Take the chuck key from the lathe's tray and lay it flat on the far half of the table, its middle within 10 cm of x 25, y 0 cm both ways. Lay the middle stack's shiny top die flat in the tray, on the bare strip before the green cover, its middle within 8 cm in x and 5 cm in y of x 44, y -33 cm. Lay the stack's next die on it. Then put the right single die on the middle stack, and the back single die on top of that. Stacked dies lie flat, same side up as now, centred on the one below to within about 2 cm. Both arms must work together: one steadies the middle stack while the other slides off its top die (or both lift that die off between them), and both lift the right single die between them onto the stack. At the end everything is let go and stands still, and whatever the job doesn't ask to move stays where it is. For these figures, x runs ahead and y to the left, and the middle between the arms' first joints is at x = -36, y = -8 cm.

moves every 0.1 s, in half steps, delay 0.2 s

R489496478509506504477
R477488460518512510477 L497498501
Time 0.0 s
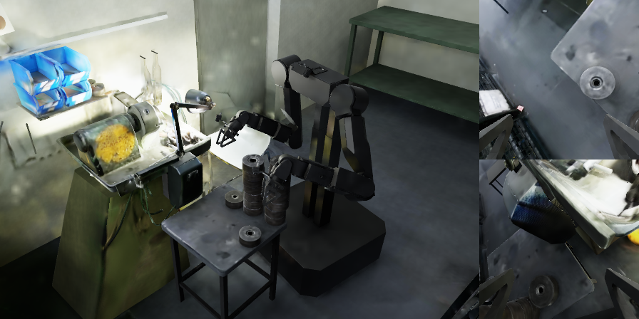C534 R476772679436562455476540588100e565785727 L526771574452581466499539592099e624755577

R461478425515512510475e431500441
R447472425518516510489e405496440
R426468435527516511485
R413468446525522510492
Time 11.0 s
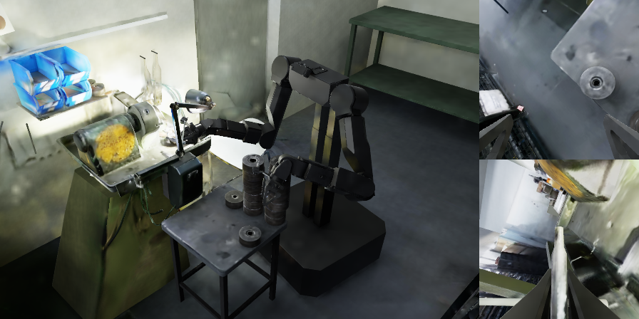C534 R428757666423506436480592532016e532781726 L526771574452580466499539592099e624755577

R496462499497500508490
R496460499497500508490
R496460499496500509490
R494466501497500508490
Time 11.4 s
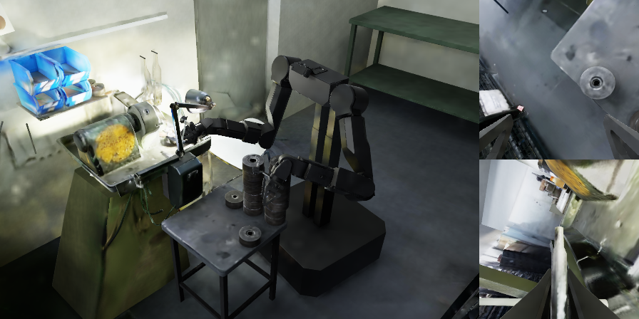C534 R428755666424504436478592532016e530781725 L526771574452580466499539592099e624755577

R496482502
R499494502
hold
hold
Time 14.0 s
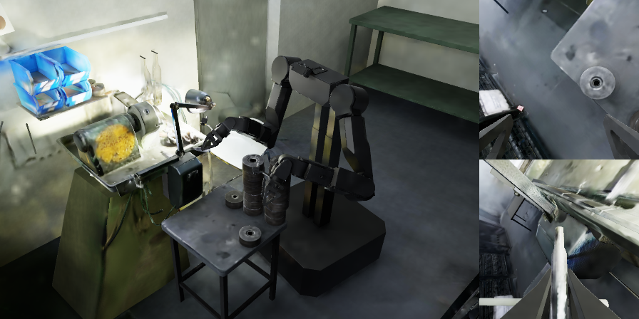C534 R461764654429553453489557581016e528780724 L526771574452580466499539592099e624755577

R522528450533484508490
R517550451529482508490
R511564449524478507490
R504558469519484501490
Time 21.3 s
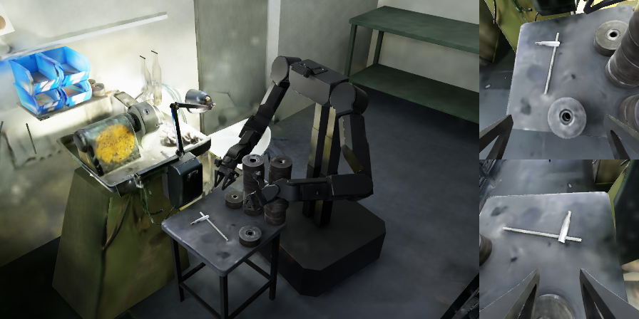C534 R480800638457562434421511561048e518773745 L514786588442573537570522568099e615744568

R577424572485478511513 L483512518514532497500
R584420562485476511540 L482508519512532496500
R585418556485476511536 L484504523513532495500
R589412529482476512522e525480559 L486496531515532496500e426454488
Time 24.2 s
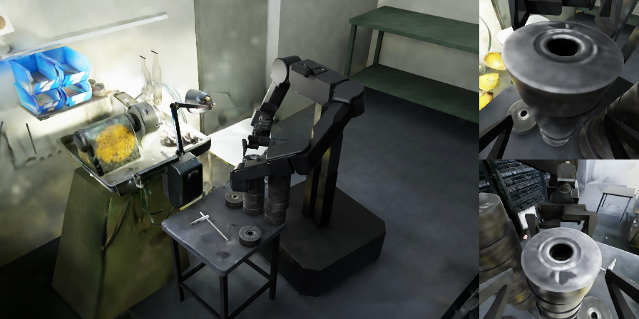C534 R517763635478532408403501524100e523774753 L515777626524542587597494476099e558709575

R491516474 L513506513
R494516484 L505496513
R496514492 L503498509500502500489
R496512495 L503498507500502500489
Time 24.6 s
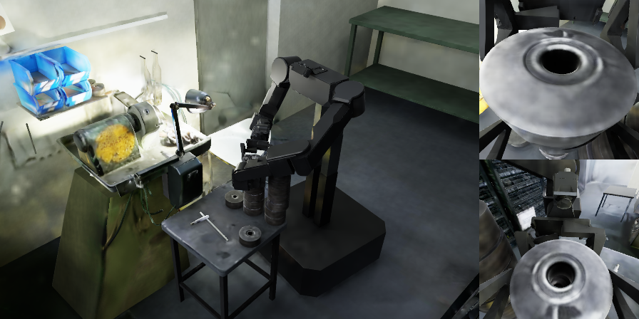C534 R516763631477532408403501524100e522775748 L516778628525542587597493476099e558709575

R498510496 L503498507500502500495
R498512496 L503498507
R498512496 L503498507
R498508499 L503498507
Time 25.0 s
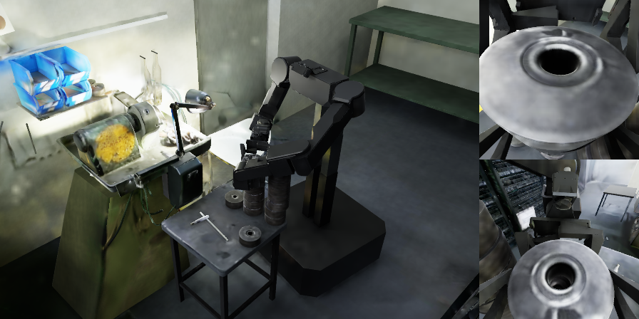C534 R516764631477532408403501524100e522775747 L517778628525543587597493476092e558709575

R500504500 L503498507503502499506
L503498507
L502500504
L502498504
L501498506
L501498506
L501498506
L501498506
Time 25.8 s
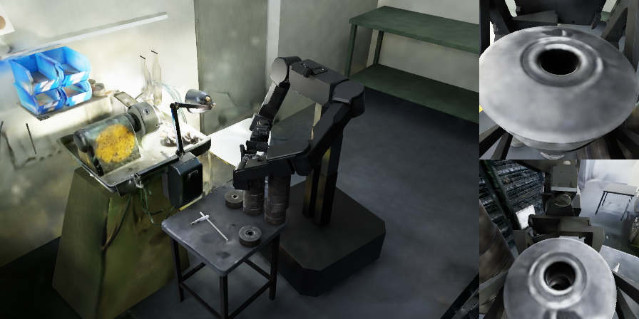C534 R516764630477533408403501525100e522775747 L517778628525543587597493476092e558709575

R500502500500500500476 L501498503500500500490
R500502500500500500476 L500498500
R500502500500500500479 L502500501502500501504
R500502500500500500479 L501500498
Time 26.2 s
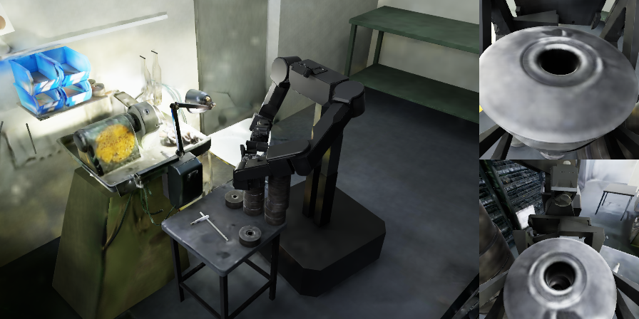C534 R516764630477533408403501524097e522775747 L517778628525543587597493476092e558709575

R495494507497500501479 L503500499
R490486515494500501490
R481470524491500503490 Le494488501
R476456532489500505490 Le493486503
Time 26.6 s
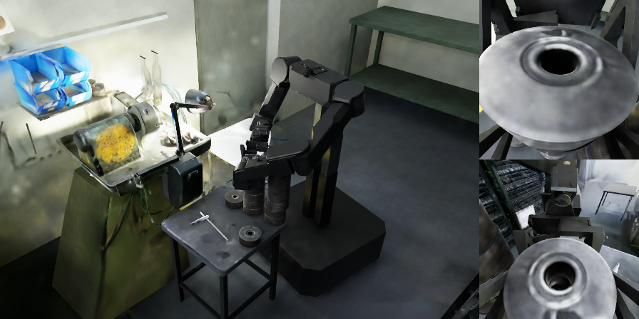C534 R516764631478532408403501523097e521775749 L517778628525542587597493476092e558709575

R467436541486502507490
R463418543479502510490
R464406546475502512490 L498496499
R467392548474502514490 L498496496
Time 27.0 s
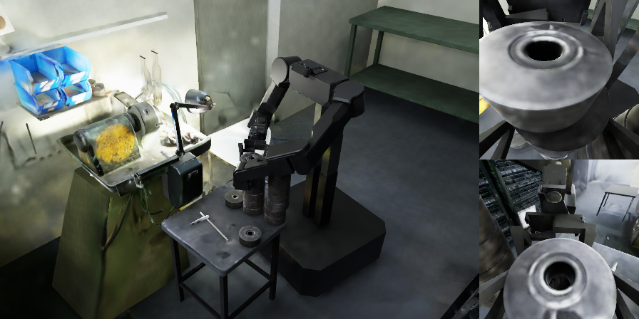C534 R511764637478532408403501523097e519771756 L517778628525542587597494475092e558708575

R473388554474500514490 L497496498
R477382555471498514490 L497496498
R473382557475502512490 L497496498
R468382558478508507490 L498498496
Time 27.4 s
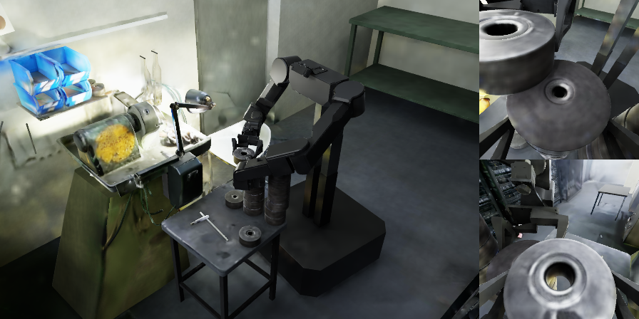C534 R504764648476533409403500525097e517765767 L517778629525542587597494475092e557708575

R469392542483512510490e502482528
R474402528486510517490e504494512 L498498496e493488503
R487406508482504516490 Le492488504
R496408499482500516490 L498498496
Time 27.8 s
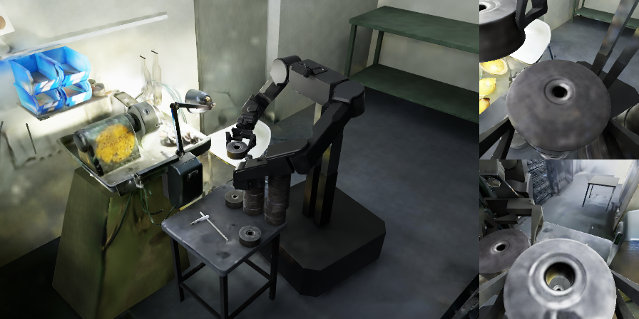C534 R496764657469539413406501534097e517760774 L517778629525541588597494476092e557707575

R499404497479500517490
R501402496477498516490
R503402492477498516490
R503402492477498516490
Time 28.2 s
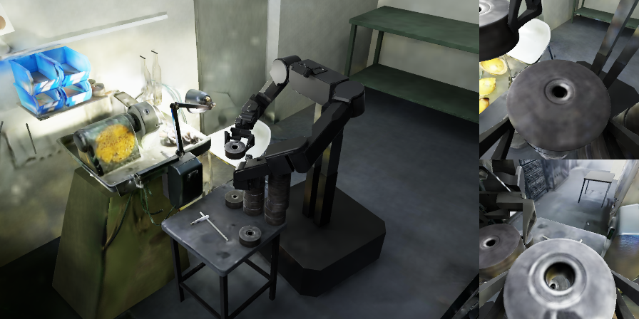C534 R495764658468541414406499535097e518760775 L517778628525542587597493475092e557706576

R503398492474496516490
R504398491474496516490
R505410493479498513490
R509434494486496510490
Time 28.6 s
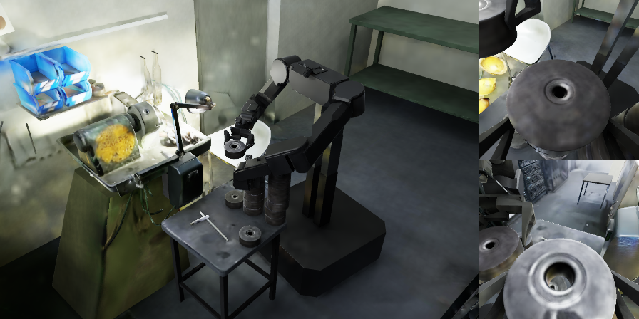C534 R494761658466537413407498536097e517760774 L517778628525542587597493475092e557706576

R509464497491496506490
R503490499
hold
hold
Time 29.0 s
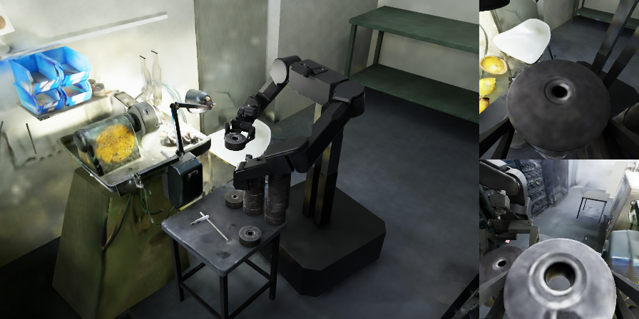C534 R496752657467529410406496534097e516760774 L517778628525542587597493475092e557706576

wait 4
R495498497502502501490e506510492
R483488489501506506490e520532470
R466474479501512513490e540562438
R445468477501520513490e559582407
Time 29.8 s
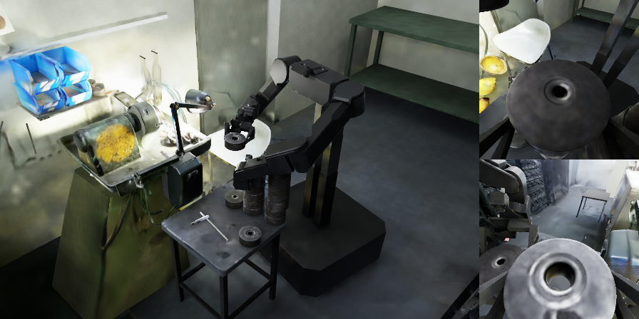C534 R494751656464531412407491535097e520765768 L517778628525542587597493475092e557706576

R426480488507532507490e569584385
R415500505514540500490e575576372
R423522518518540491490e579562370
R444538522521536483490e573546378
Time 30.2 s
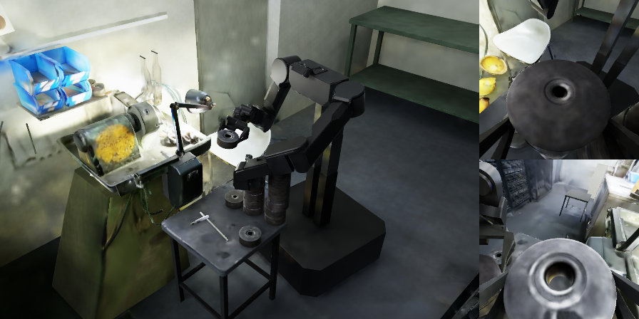C534 R480749657444537426417480552097e533777750 L517778628525542587597493475092e557706576

R467542516516526480490e559528400
R487528501507512486490e535514434
R500510486503502495490e509504470
R507498478
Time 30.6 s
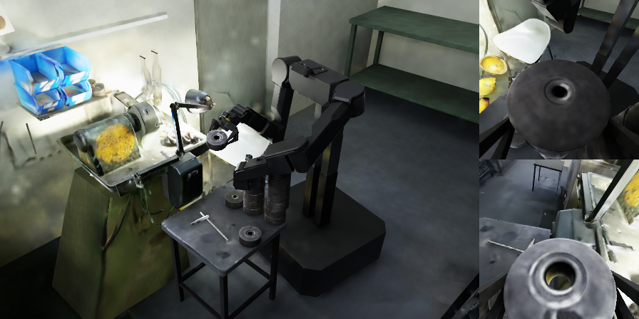C534 R473756663436550441426481564097e543784736 L517778628525542587597493475092e557706576

R510496475500494500490
R511496476500494500490
R511498476500494500490
R511498476500494500490
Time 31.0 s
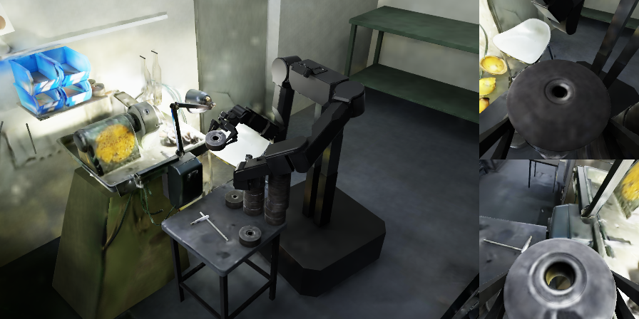C534 R473756664435550442427481565097e545784733 L517778628525542587597493475092e557706576

R509498480498494499490
R506500487
R502502494
hold
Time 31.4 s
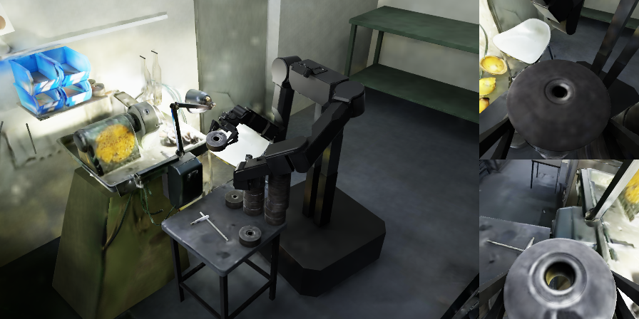C534 R474755661437550441425481564097e544784733 L517778628525542587597493475092e557706576

hold
hold
R471496507500512507490 L499500502500500500514
R441496515499524516490 L500500500500500500509
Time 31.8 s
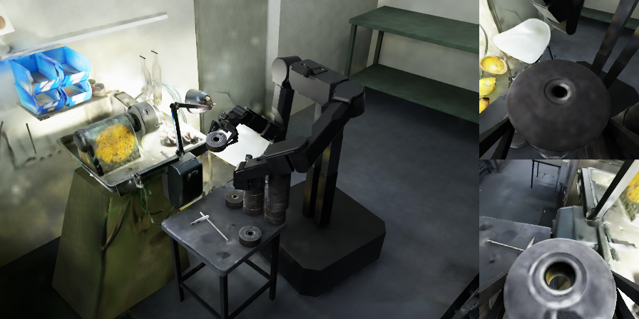C534 R473756661435550442426480565097e544784731 L517777628525542587597493475093e556706576

R423494520499530519490 L496506481499502502507
R423498525502532518490 L499520466
R425494524502532518490 L497522447495494497500
R429490522503532521490e475496488 L496520439492490497500
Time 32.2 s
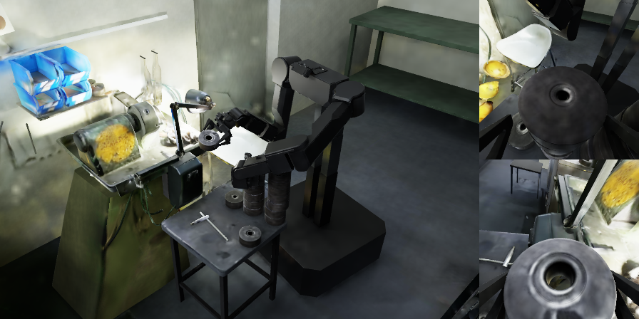C534 R459754665419539457445470578097e543784728 L515775624525540588597495475100e557704575

R433482520501532523490e470494487 L503518425493478500500
R437478518503530524490 L510520410493466500500
R433472520505530525490 L521518408497458501500
R428468528505532525490 L522520421497458501500
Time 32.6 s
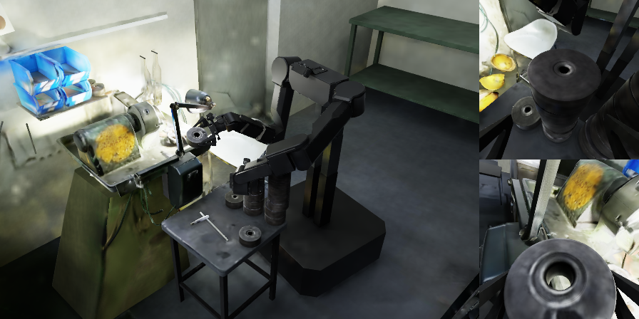C534 R447753669407528476467464587097e539783724 L514775613513543590599496487100e561703572

R423478527509524523490e445484499 L530524435500460500500
R424490530512518518490e438482516 L534528439501462498500
R433506527508510503490 L536526437504462498500
R445512523495508489490 L532526435503462499500
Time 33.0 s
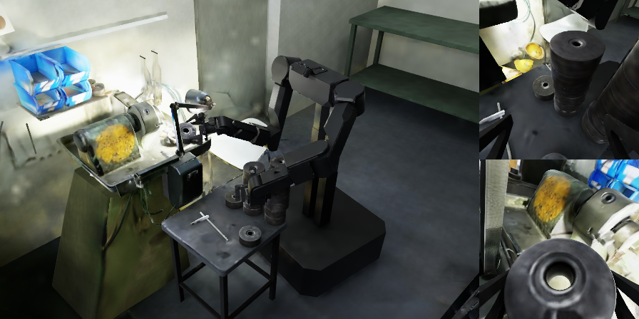C534 R432751673402516493487459590097e532781719 L515775595481544588598499522100e579705562

R454510517481506485490 L533528433501462498500
R457506517474506485490 L536528433499462497500
R458496520471506490490 L535528432499462497500
R454486524469504496490e470488499 L535526434502462497500
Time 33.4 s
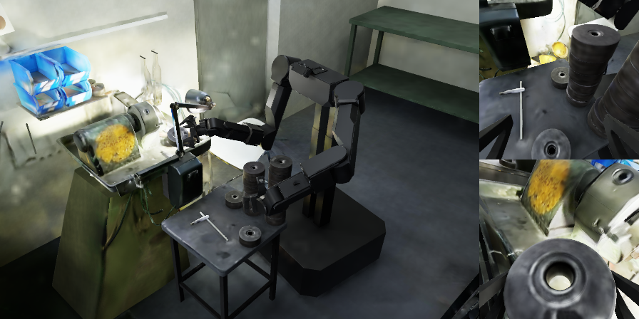C534 R426757674405529492484472595097e528780718 L518775583459543580589501545100e591706557

R453480526474504502490e469488506 L529528464501478496500
R454476524483504508490 L524528492499494494500
R464482517483502503490 L514524507
R474492509487498498490 L514522512
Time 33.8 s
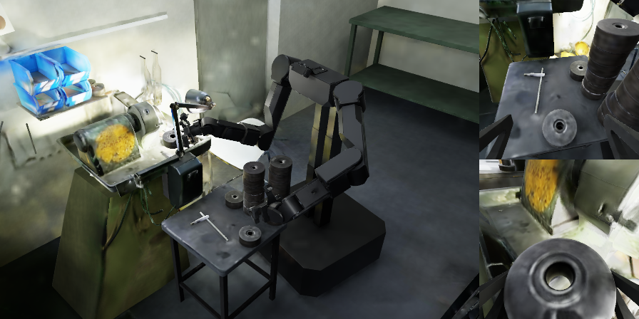C534 R419759675406532487484494599097e526779716 L521776573444542572580502560100e600707555

R484488506494498501490 L513524509
R488480507 L512524511
R490468508502500508490 L512518508
R490466508502500508490 L507510505
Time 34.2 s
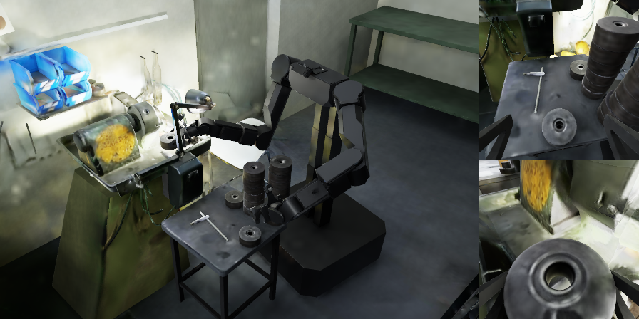C534 R417763675408535484484502599097e525778715 L521778574445542572580501560100e601708555

R490466508502500508490 L503506502
R490466508502502508490 L503504499
R490468510502502508490 L503504499
R493474510503500507490e488496514
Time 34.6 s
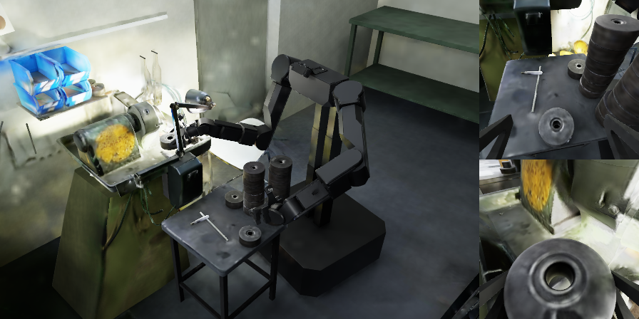C534 R417761675408534484483502599097e524778715 L522778574445542572580501560100e601708555

R498484511
R499490504
R502498497
R503504495
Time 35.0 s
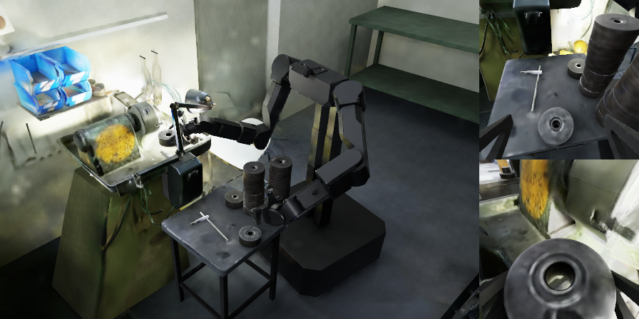C534 R416758677406532485484500599097e523777716 L522778574446542572580500560100e601708555

R503504495
R502504497
R503504499
R502504501
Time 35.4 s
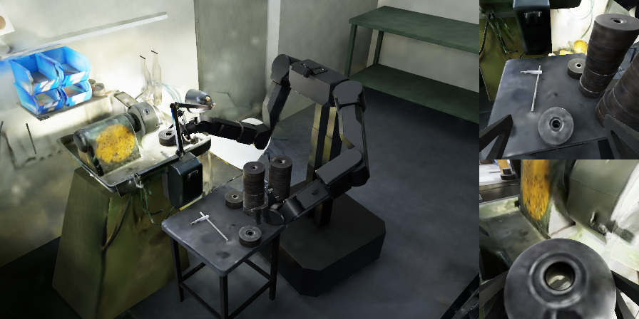C534 R416758676407532484483500599097e524777714 L522778574446542572580500560100e601708555

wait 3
R496500502e509500477
R488502504e523498431
R486512500496502495490e534490390
R488514492492502490490e525484399
R491512484496500492490e505488450
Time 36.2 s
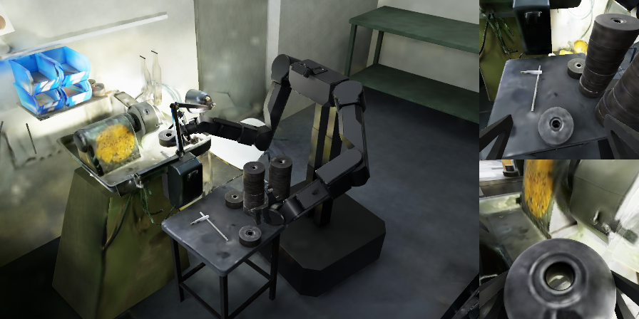C534 R415760677407533484483499598097e527777707 L522778574446542572580500560100e601708555

R494508484
R494506484
R496502485
R496502485
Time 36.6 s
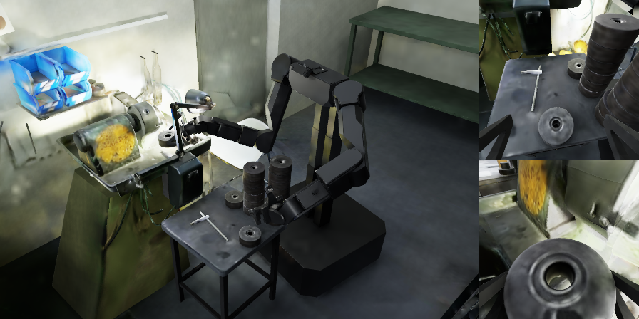C534 R415760677408535484483501599097e529776699 L522778574446542572580500560100e601708555

R495500487
R498498489
R498496492
R499496494
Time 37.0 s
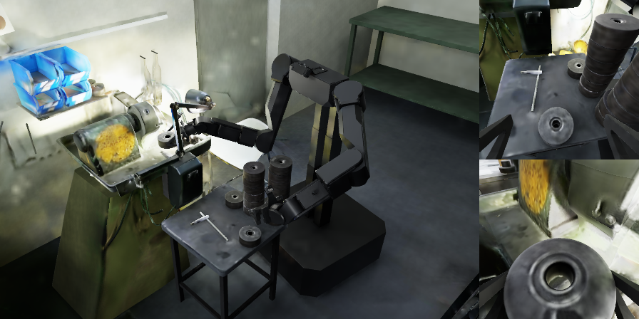C534 R414761676408536483483501598097e529776699 L522778574446542572580500560100e601708555

R499496497
hold
hold
hold
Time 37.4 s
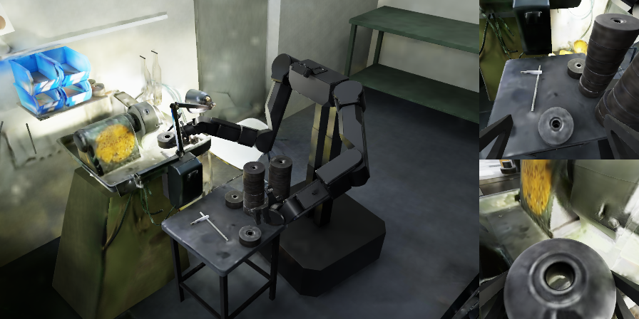C534 R414761675408535483482501598097e528775699 L522778574446542572580500560100e601708555

R487508494502496497490
R476514486505494493490
R464516478508492491490
R461512476510492492490e448484527
R457504468509496494490e441478523
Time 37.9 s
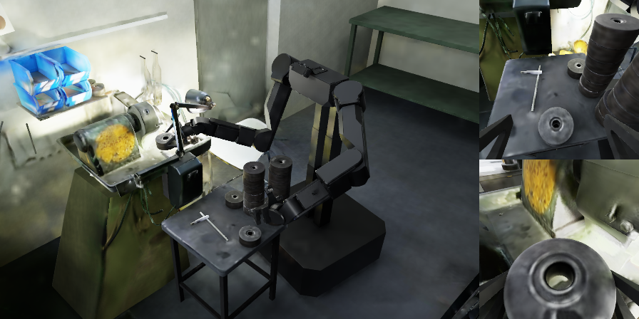C534 R410763672410540481478498598097e523773700 L522778574446542572580500560100e601708555

R452498460507496497490
R455496452504492498490
R461494447503486499490
R461494451497482501490
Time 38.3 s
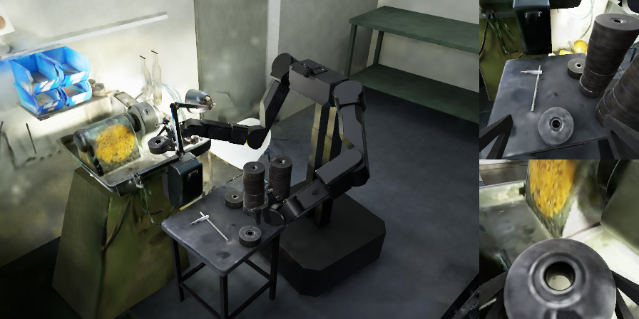C534 R402762663412542478473494596097e513769701 L522778574446542572580500560100e601708555

R458496455490482500490e452468511
R459496465486480500490
R460494470486476500490
R464494485486474500490
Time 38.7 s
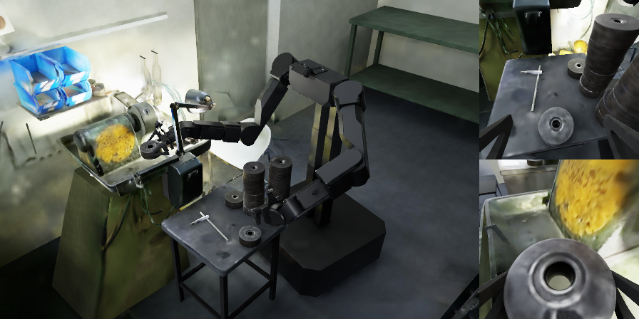C534 R396762651416538461457499590097e504763703 L522778574446542572580500560100e601708555

R466492496489472502490
R470494509491474503490
R471496514489478502490
R478504514490486500490
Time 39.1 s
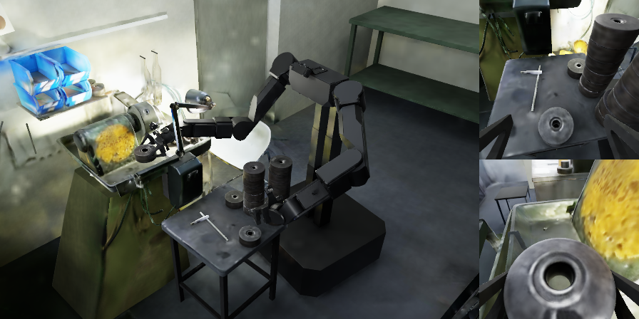C534 R392762647426534442439501579097e497759708 L522778574446542572580500560100e601708555

R486510507491492499490
R493516500492496497490
R494520498492500494490
R493516500493502495490
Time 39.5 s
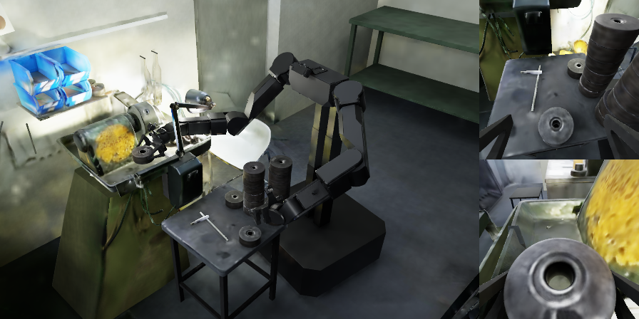C534 R391767648431533436432501573097e493756713 L522778574446542572580500560100e601708555

R491512503494502498490
R494514505495502497490
R494516508
R496514509497502498490
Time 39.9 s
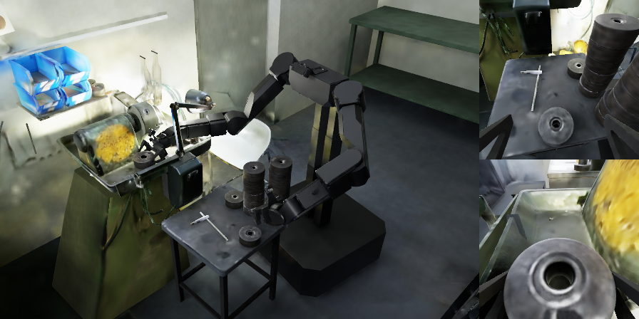C534 R391773647432534435431501572097e492755714 L522778574446542572580500560100e601708555

R498516511
R497516512498504496490
R498516513496504495490
R499520512497502493490
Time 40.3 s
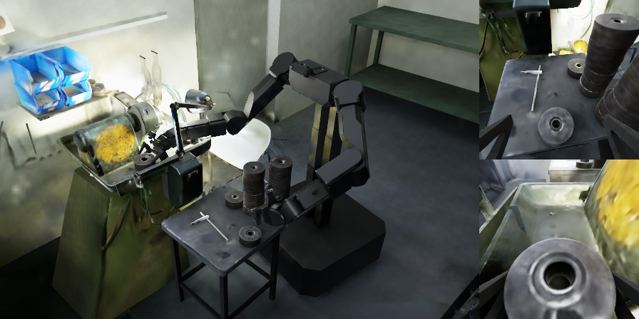C534 R391775647432534435430499572097e492755715 L522778574446542572580500560100e601708555

R501528513499502494490
R502532516500504493490
R503538517501504491490
R503540517500504490490
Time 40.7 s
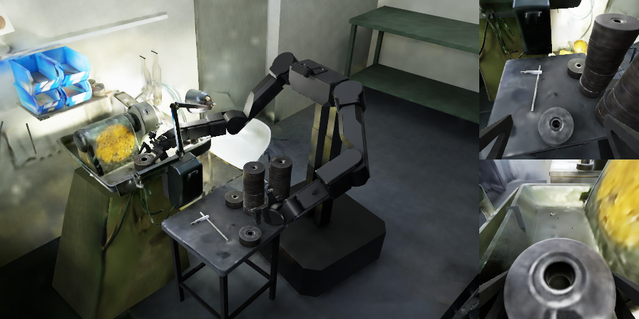C534 R391775647432533434430498571097e492755715 L522778574446542572580500560100e601708555

R503540517500504490490
R503540517500504490490
R503538517500504490490
R503540517500504490490
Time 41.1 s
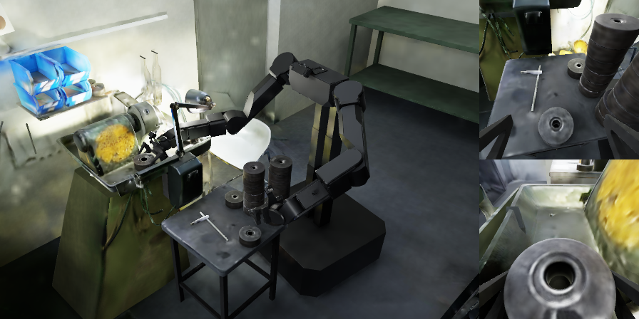C534 R391774647432533434430498571097e491755715 L522778574446542572580500560100e601708555

R503540517500504490490
R506540516501504488490
R507538514501504491490
R508536513503502492490
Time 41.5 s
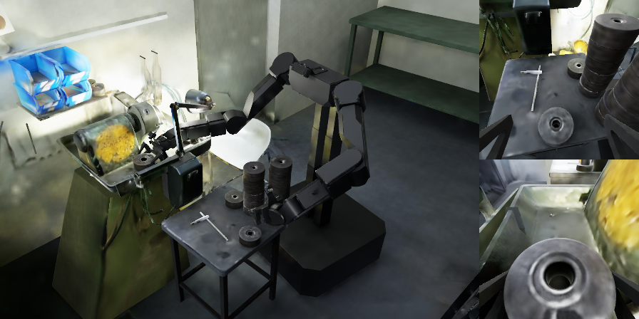C534 R390775648432533434430499572097e491754715 L522778574446542572580500560100e601708555

R509536511503502492490
R509536508503502492490
R509536508502500494490
R510534507502500494490
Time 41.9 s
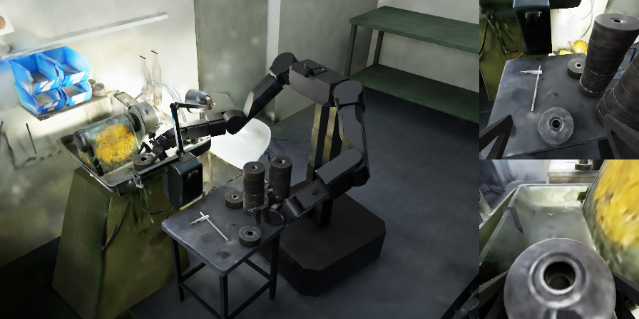C534 R390775648432533435431500572097e491755715 L522778574446542572580500560100e601708555

R510534507505500493490
R508526506
R507522505
R508522503
R504520491502500497514
R500516478
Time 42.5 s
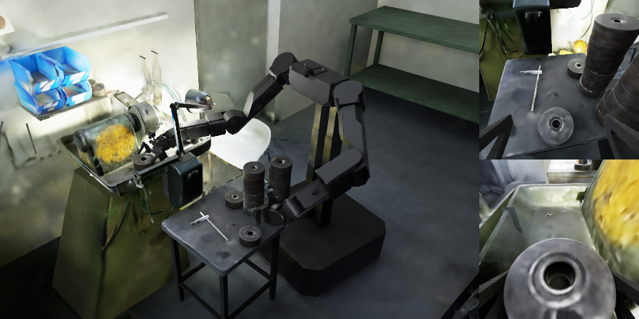C534 R390775648431533435431500573097e491754715 L522778574446542572580500560100e601708555

R509508480502498497500
R518496481499496497500
R523482484
R520468489
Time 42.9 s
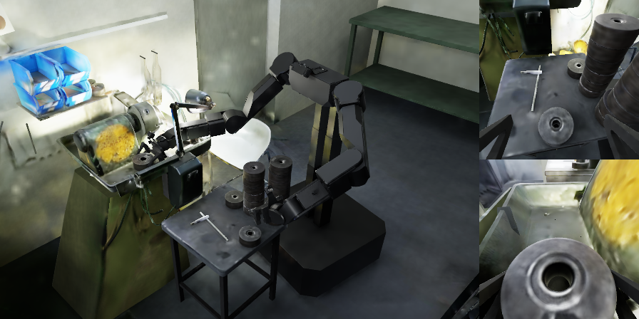C534 R389775648431535436432499573100e491754714 L522778574446542572580500560100e601708555

R521464490
R520460489
R517464490497500501500
R515476489497502501500
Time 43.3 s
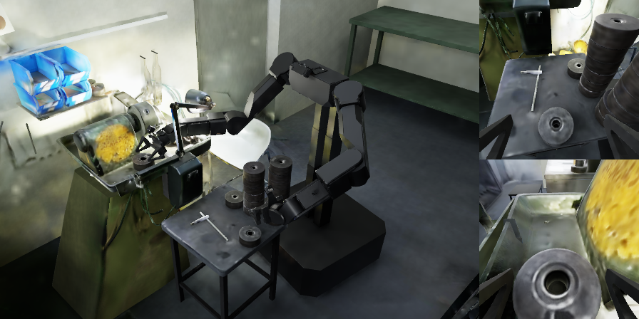C534 R390765650430534437433499574100e493756714 L522778574446542572580500560100e601708555

R516492484
R512502486
R513510485
R512510486
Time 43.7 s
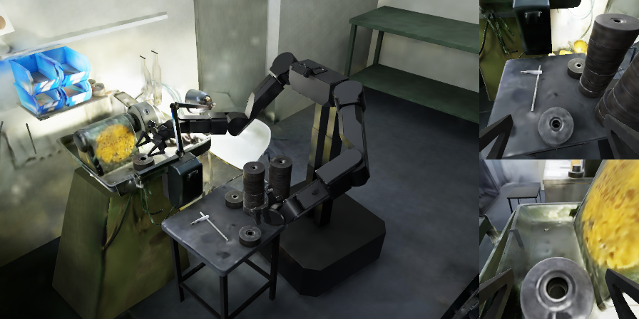C534 R390762650429533438434499575100e494757713 L522778574446542572580500560100e601708555

R512510486
R513510485
R511508488
R510510490
R508510491
R506508495
R502506497
